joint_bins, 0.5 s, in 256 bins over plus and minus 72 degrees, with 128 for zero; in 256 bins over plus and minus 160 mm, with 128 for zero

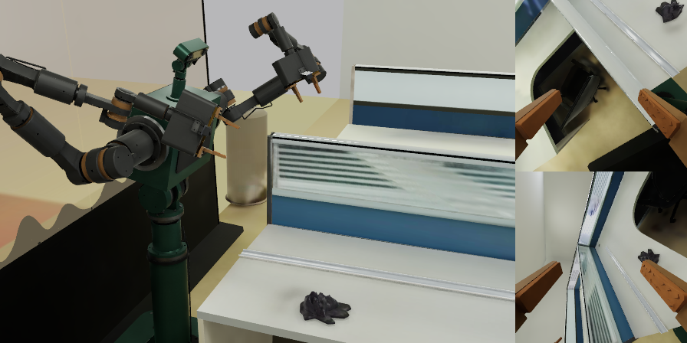R joints 117 51 93 141 52 -21 -12, 391 -360 500, 91 17 -38, -29 -39 -87, 72. L joints -46 62 -30 -110 -106 114 -48, 412 301 476, 50 -8 -86, -57 -78 -26, 72. Base. Camera 950 -1670 939, -32 88 -34, 94 35 0

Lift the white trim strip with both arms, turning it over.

93 124 137 125 82 117 153 255 129 134 131 130 128 124 122 255 128 128 128
